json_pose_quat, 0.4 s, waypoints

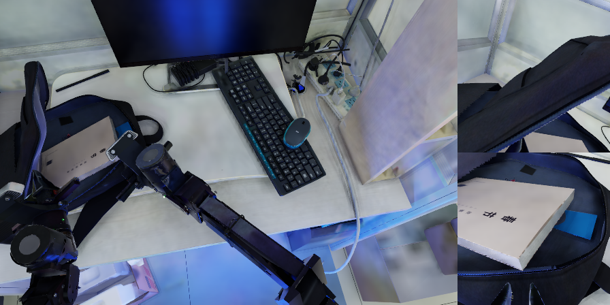R 557 165 157, 64 60 -48, 69 -73 0, 14. L 516 330 242, 94 34 -3, 32 -86 39, 0. Camera 226 -8 807, 43 -9 -90, -19 -98 1
{"right": {"position": [0.557, 0.165, 0.157], "rotation": [0.190, -0.798, -0.318, -0.475], "gripper": 0.014}, "left": {"position": [0.516, 0.330, 0.242], "rotation": [0.021, 0.668, 0.261, 0.696], "gripper": 0.000}}

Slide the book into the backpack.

{"right": {"position": [0.562, 0.169, 0.155], "rotation": [0.195, -0.790, -0.312, -0.490], "gripper": 0.016}, "left": {"rotation": [0.020, 0.669, 0.261, 0.696]}}
